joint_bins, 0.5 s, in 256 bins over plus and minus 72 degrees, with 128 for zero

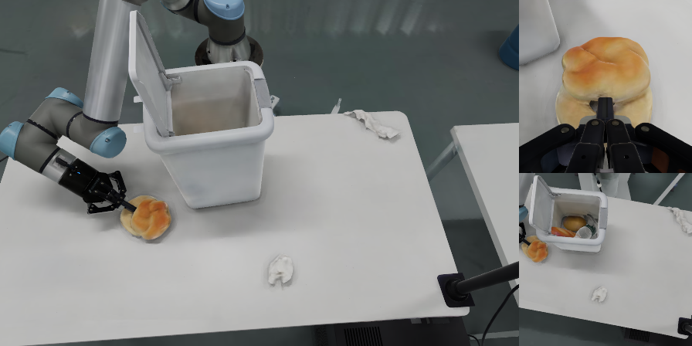R joints 86 -132 -96 -50 146 261, 629 38 40, -3 83 -56, 100 3 0, 0. Camera 797 476 864, -43 -19 -88, -42 91 1

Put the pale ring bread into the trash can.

126 128 129 125 128 125 0
